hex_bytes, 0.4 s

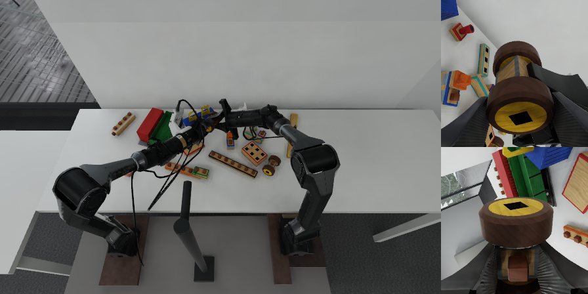R -24 689 559, -86 44 26, 33 86 -39, 31. L -46 685 531, 64 30 71, 34 -94 8, 51. Camera 889, 0 84 54, 100 0 0

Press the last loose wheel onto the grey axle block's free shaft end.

8048067FB800800800FFF80C7FA7F780880080646E
